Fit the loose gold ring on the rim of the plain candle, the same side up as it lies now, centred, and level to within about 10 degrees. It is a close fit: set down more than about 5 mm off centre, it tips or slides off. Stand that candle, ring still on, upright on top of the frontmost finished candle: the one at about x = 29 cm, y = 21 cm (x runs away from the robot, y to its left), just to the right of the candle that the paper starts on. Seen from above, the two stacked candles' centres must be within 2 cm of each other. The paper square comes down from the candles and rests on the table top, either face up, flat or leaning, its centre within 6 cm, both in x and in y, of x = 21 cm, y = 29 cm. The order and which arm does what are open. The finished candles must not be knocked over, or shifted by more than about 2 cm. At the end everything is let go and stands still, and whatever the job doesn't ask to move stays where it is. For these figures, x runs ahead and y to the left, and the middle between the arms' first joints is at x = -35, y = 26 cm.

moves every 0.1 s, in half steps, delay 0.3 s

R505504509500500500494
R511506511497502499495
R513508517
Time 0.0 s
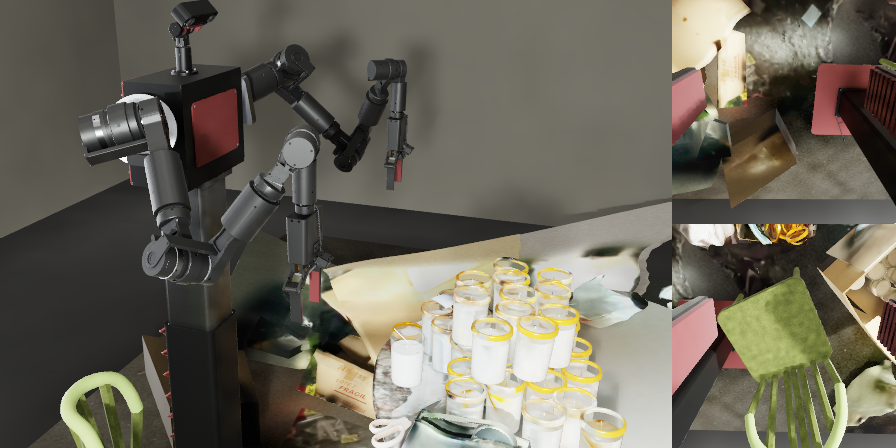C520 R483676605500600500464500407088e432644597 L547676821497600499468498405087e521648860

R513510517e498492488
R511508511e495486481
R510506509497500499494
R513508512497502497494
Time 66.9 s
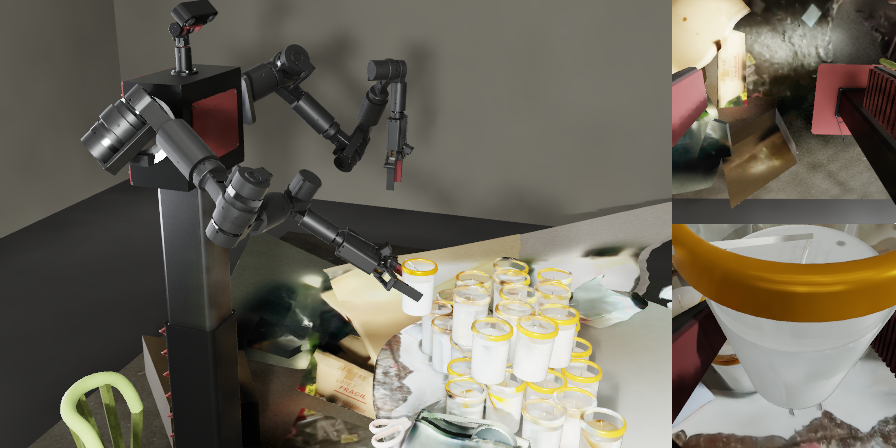C520 R551689664584554492490501401075e448622597 L547676821497600499468498405087e521648860

R518496519
R520500518
R520502518
R519500516
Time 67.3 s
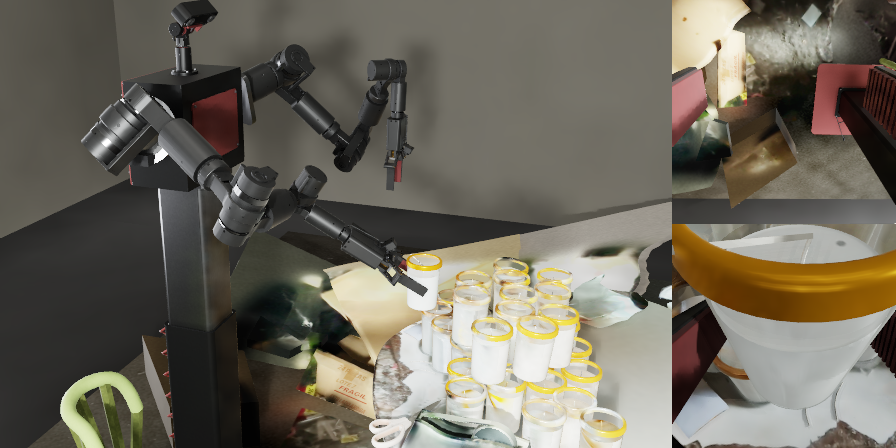C520 R554688668584554492490501401075e450623601 L547676821497600499468498405087e521648860

R517500515
R516500513
R513500512
R513498512
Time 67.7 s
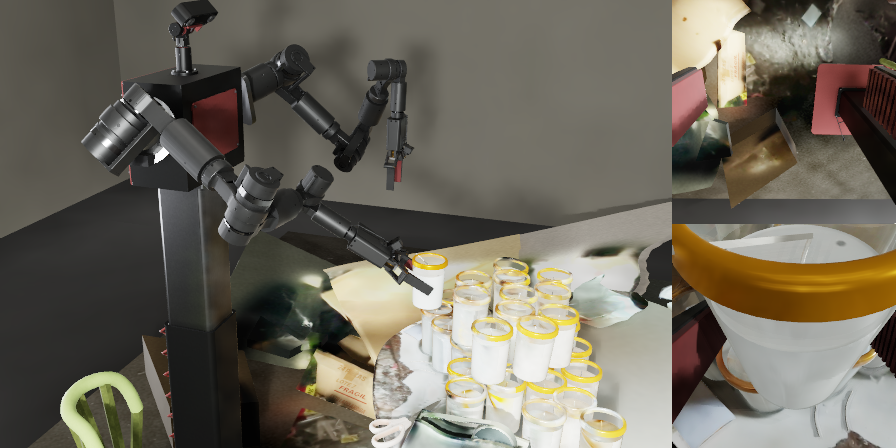C520 R558689671583554491489501401075e452624605 L547676821497600499468498405087e521648860

R512498510
R510500509
R510500509
R507498506
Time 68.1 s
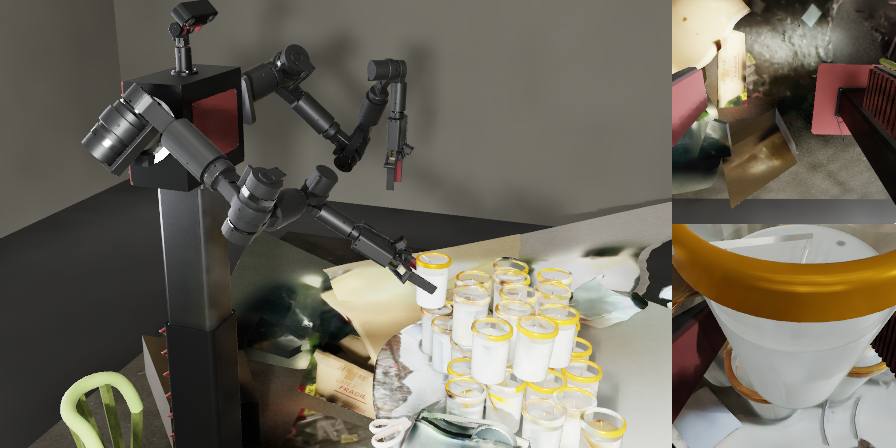C520 R560689673583554491489501401075e453625608 L547676821497600499468498405087e521648860

R506498504
R508500505
R508500503
R506498504
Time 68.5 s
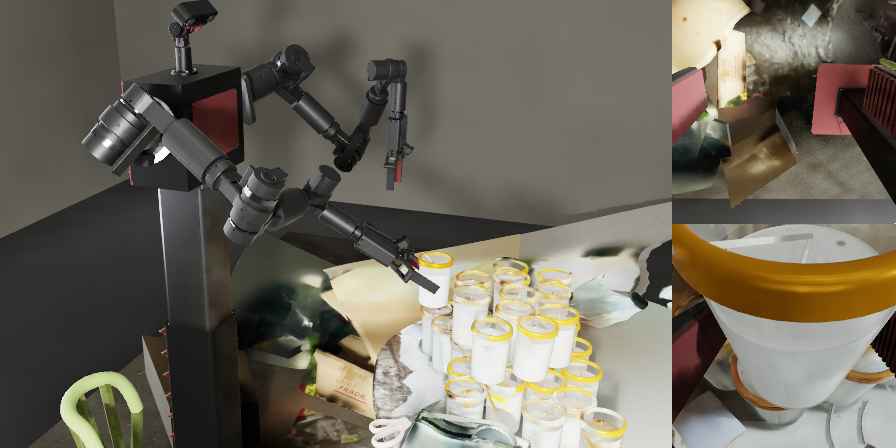C520 R562690674583554492489501401075e454625609 L547676821497600499468498405087e521648860

R506498504
R506500504
R506500504
R506498504
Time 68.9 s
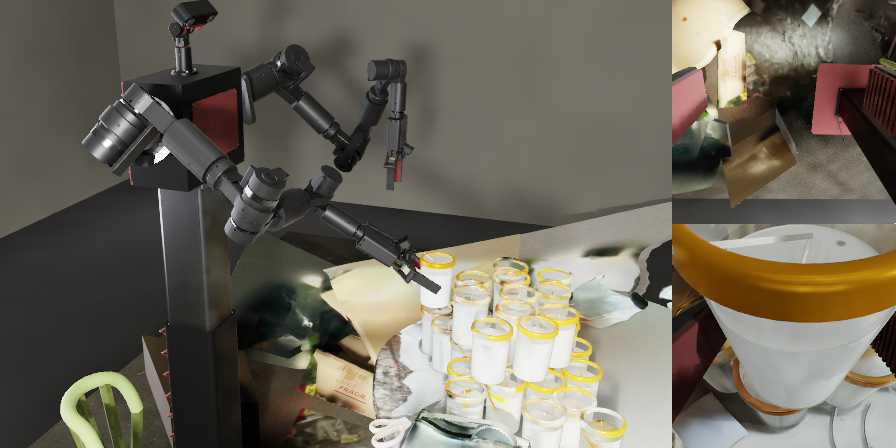C520 R563690675583555491489501401075e454625610 L547676821497600499468498405087e521648860

R506498504
R506500504
R506500504
R505498502
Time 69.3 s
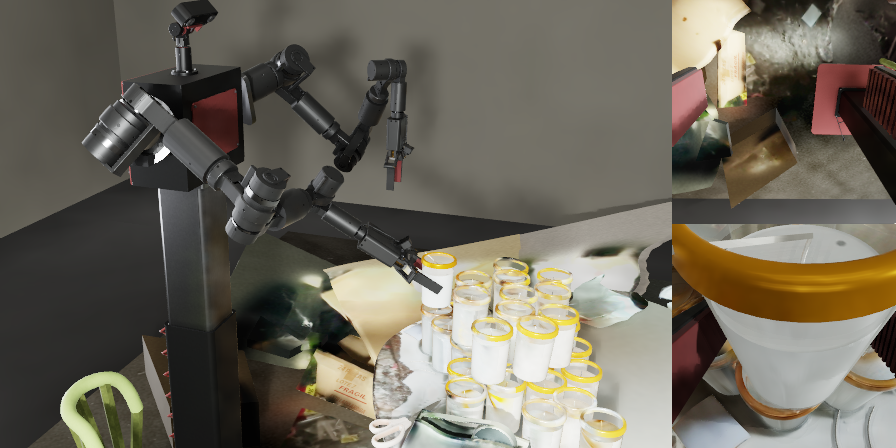C520 R564691675583554491489501401075e455626611 L547676821497600499468498405087e521648860

R505498502
R506498504
R506498504
R506498504
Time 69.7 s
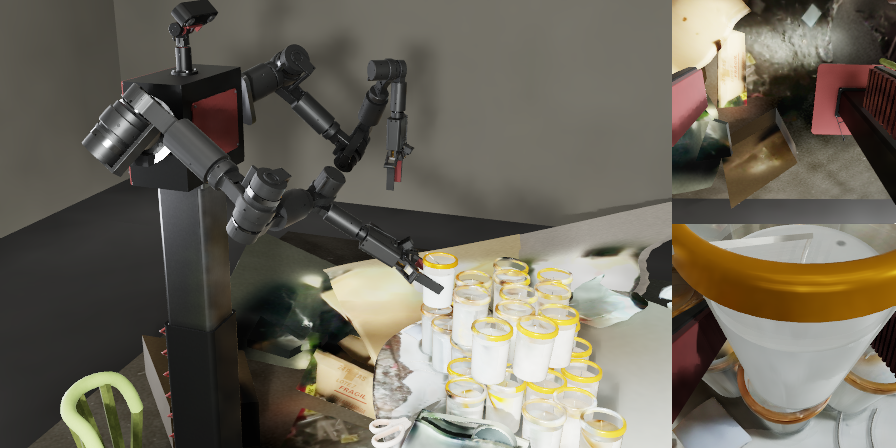C520 R565691676583554491489501401075e455626612 L547676821497600499468498405087e521648860

R503498503
hold
hold
hold
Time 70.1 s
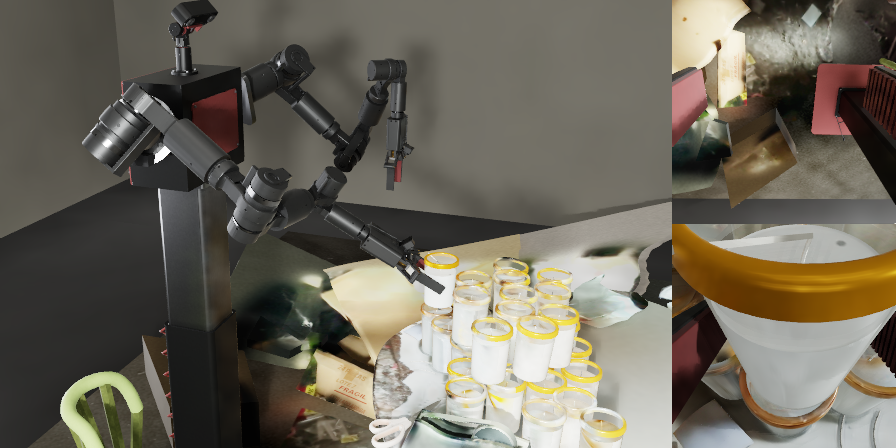C520 R565691676583554491489501401075e455626613 L547676821497600499468498405087e521648860

R500500500
R500502500
R501504502
R500506500
R498506501
R498506501
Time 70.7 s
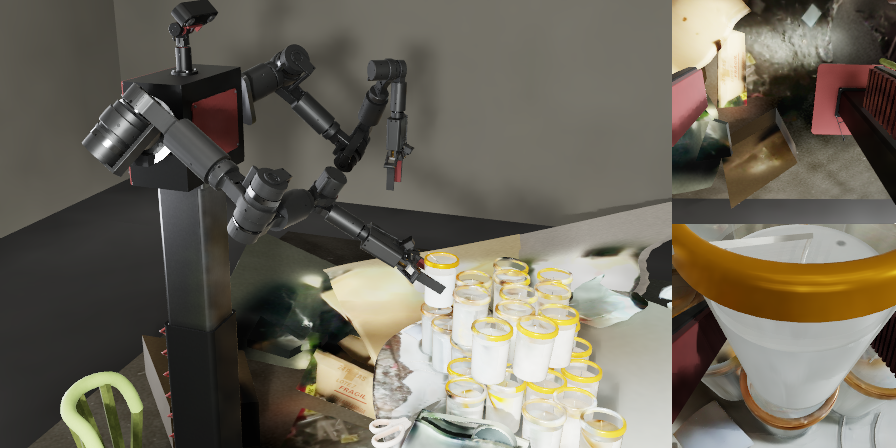C520 R566691677584554492489501401075e455626613 L547676821497600499468498405087e521648860

R498506501
R500504500
R500504500
R498504501
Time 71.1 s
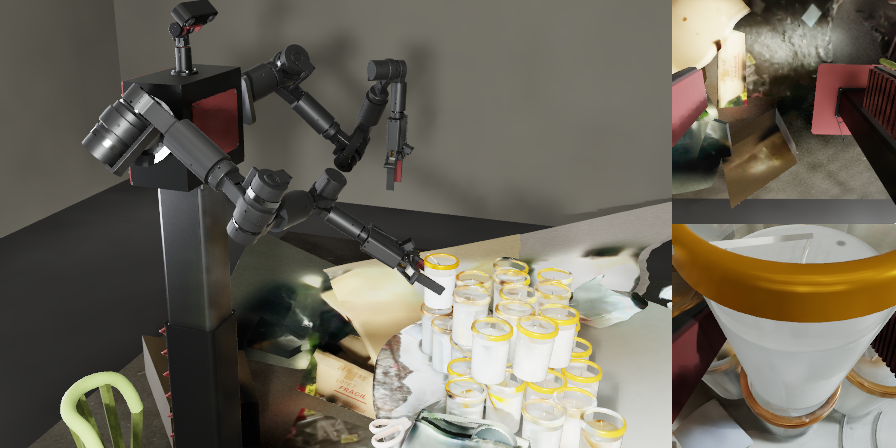C520 R565692677584554492490501401075e455627613 L547676821497600499468498405087e521648860

R497506499
R500506500
R500506500
R500506500
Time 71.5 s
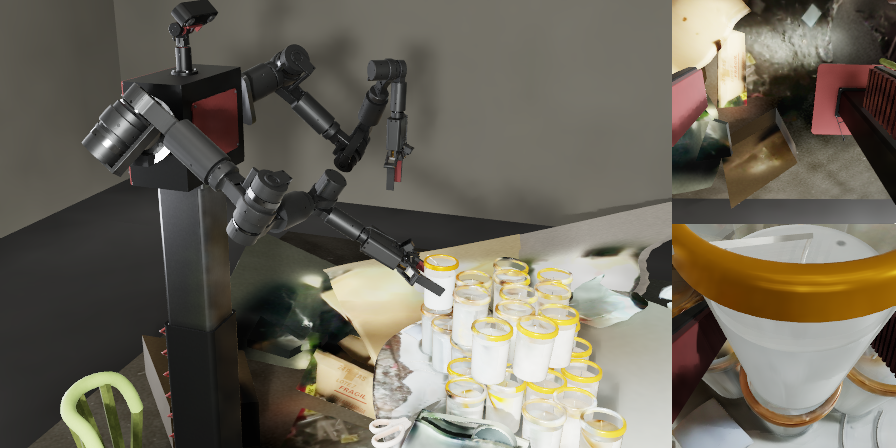C520 R565693677584554492490500401075e455627613 L547676821497600499468498405087e521648860

R500506500
R500504500
R498504501
R498504501
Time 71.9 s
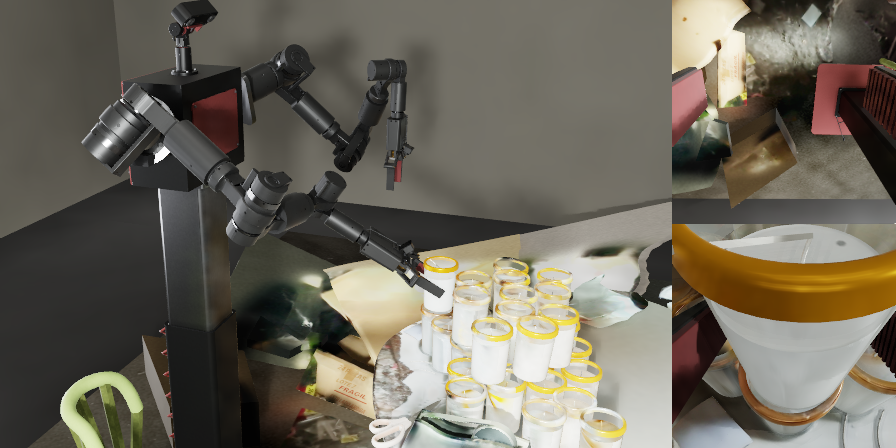C520 R565694677584554492490500401075e455628614 L547676821497600499468498405087e521648860

R499506498
R499506498
R500506500
R500506500
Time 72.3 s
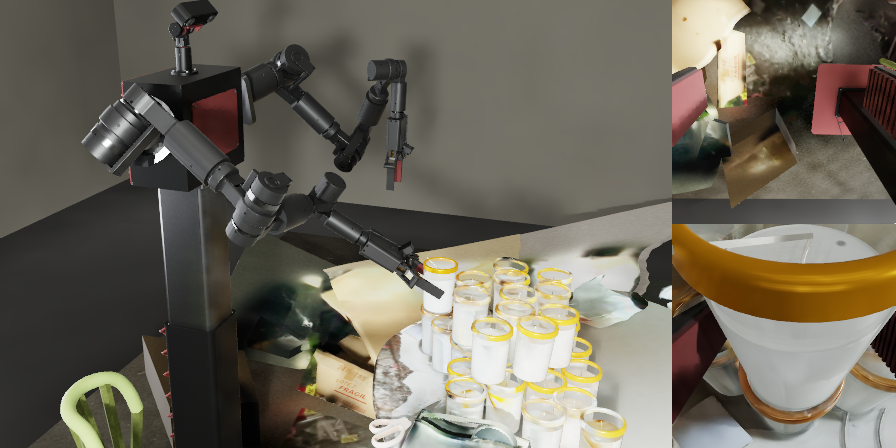C520 R565695677584554492490500401075e455628614 L547676821497600499468498405087e521648860

R500506500
R499506498
R497506499
R498508501
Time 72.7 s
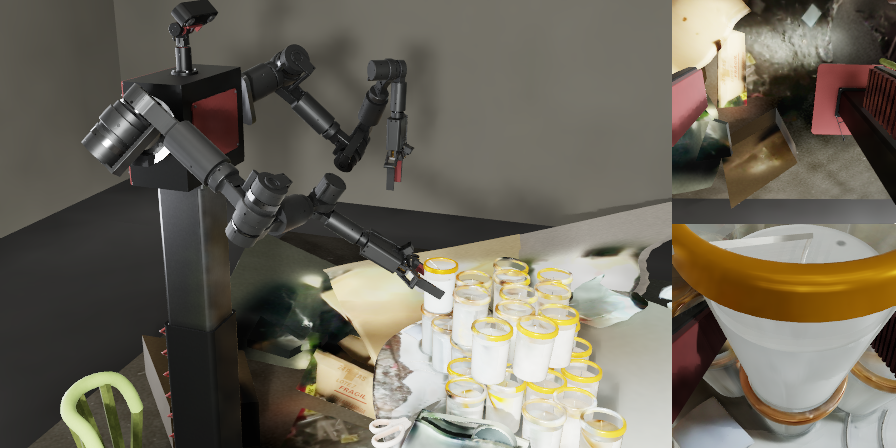C520 R565695677584554492490501401075e454628614 L547676821497600499468498405087e521648860

R500508500
R499508498
R500500500
R500500500
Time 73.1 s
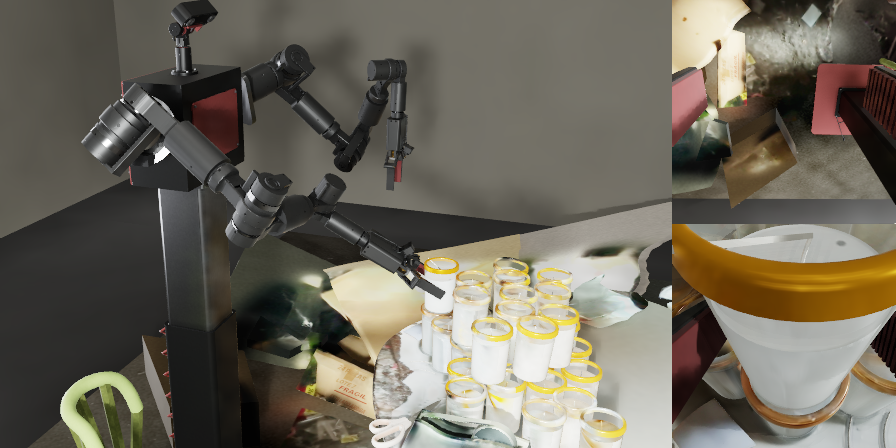C520 R566695678584553492490501401075e454629614 L547676821497600499468498405087e521648860

hold
R497504499
R497504499500500500514
R500502500500500500512
R499502498500500500511
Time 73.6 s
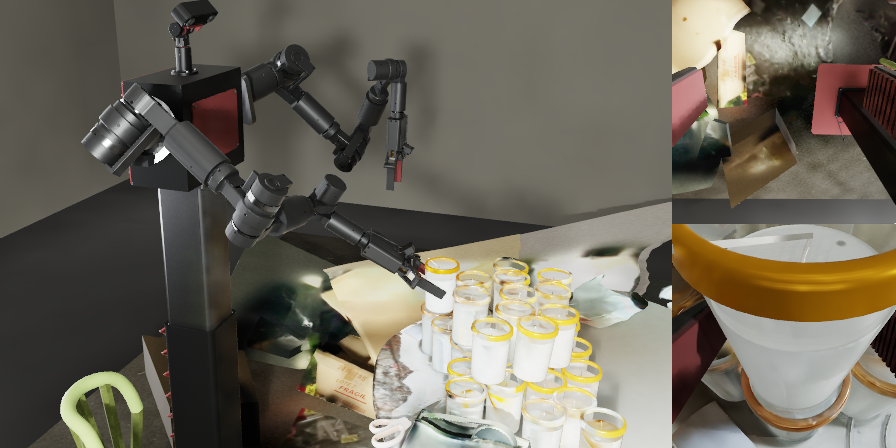C520 R566695678585553492490501401075e454629614 L547676821497600499468498405087e521648860

R499502498500500500505
hold
hold
hold
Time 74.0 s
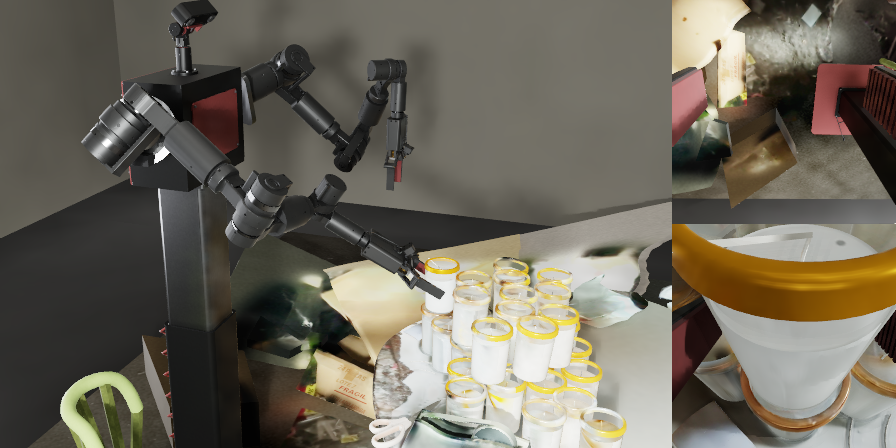C520 R566695678584553492490501401084e454629614 L547676821497600499468498405087e521648860

R477486502
R457474506
R444464511
R440462506
R429454506
R424450508
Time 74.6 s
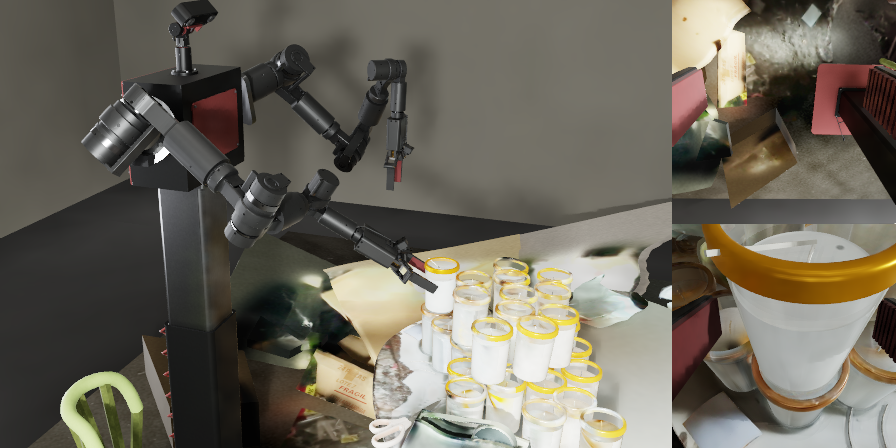C520 R561691679585553493490502400084e454628613 L547676821497600499468498405087e521648860

R439462508
R455472506
R477486502
R494496500
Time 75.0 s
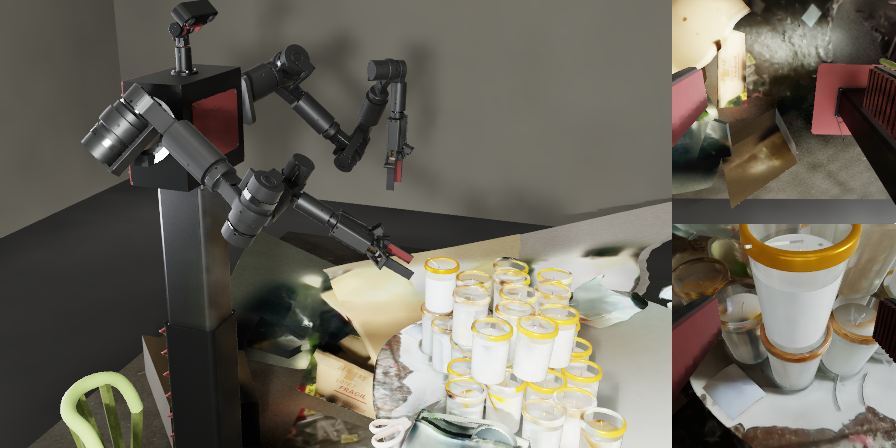C520 R546682680585553493490502400084e453627609 L547676821497600499468498405087e521648860

hold
hold
hold
hold
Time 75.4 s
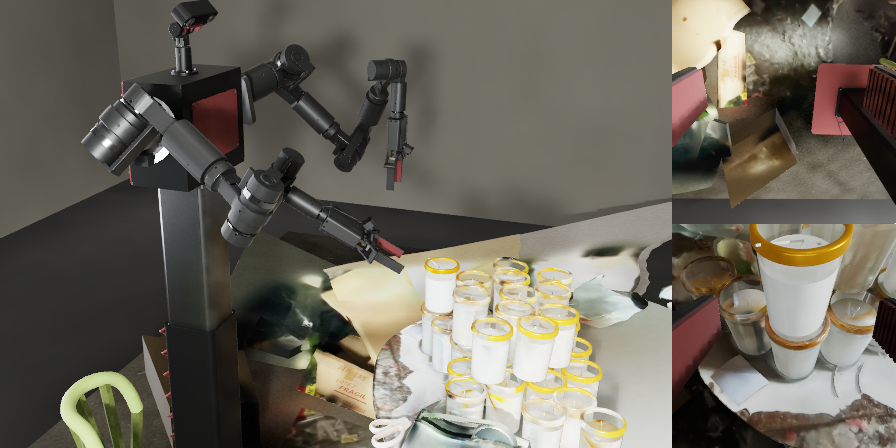C520 R542680681585553493491502400084e453626608 L547676821497600499468498405087e521648860

hold
hold
hold
hold
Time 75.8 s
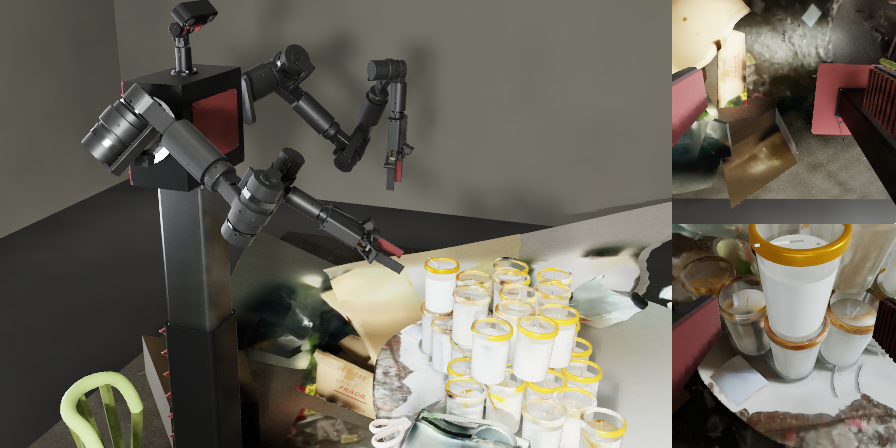C520 R542680681585553493491502400084e453626608 L547676821497600499468498405087e521648860

hold
hold
hold
hold
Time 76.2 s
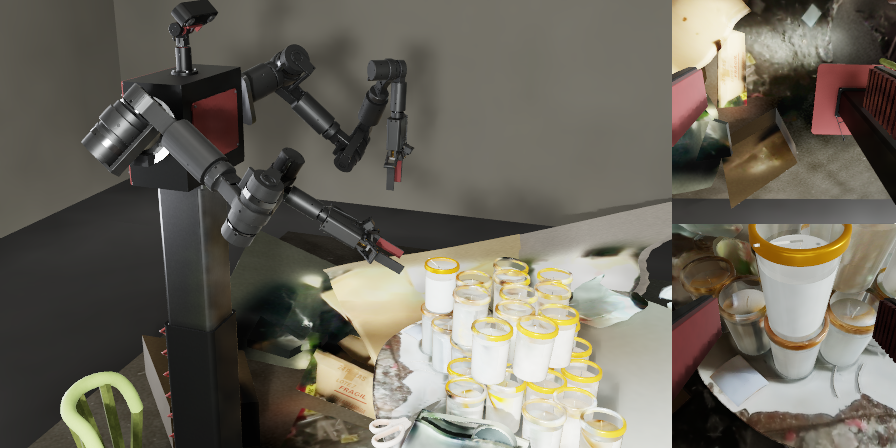C520 R542680681585553493490502400084e453626608 L547676821497600499468498405087e521648860

hold
hold
hold
hold
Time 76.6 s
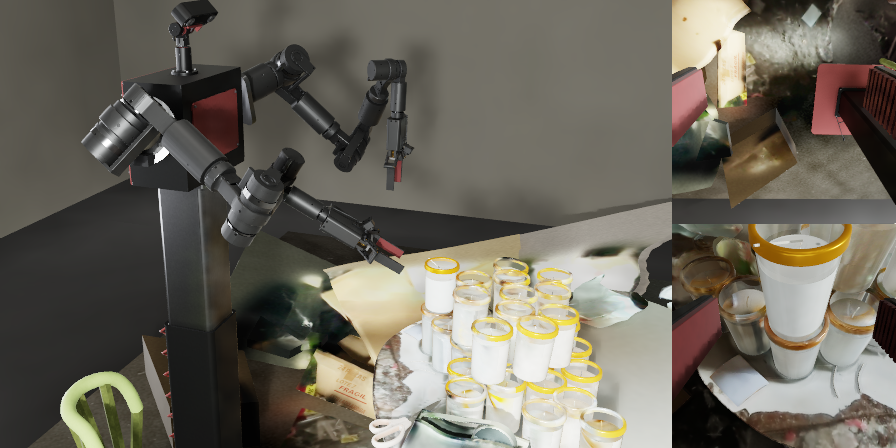C520 R542680681585553493490502400084e453626608 L547676821497600499468498405087e521648860

done
